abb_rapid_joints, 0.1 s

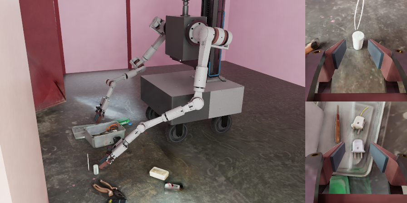R joints 124 -68 -130 -61 29 51 16, 643 -310 63, 50 7 -87, 13 -99 0, 50. L joints -101 -81 120 -59 0 19 -19, 749 319 65, 71 -20 -68, -28 -96 0, 43. Torso joints 31. Base. Camera 1014 1708 955, -37 -87 -34, -92 39 0
T_ROB_R: MoveAbsJ [123.8,-68.1,-129.6,-61.5,29.0,51.4,16.1], vmax, fine, tool0;
T_ROB_R: g_MoveTo 49.8;
T_ROB_L: MoveAbsJ [-101.4,-81.3,120.2,-59.1,0.4,18.8,-18.7], vmax, fine, tool0;
T_ROB_L: g_MoveTo 43.5;
Set_torso [30.6];
Set_base [0.0,0.0,0.0];

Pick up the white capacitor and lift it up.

T_ROB_R: MoveAbsJ [123.1,-67.1,-129.0,-64.7,28.7,53.4,16.8], vmax, fine, tool0;
T_ROB_R: g_MoveTo 50.5;
T_ROB_L: MoveAbsJ [-103.8,-83.1,120.3,-53.6,0.3,16.3,-18.2], vmax, fine, tool0;
T_ROB_L: g_MoveTo 44.4;
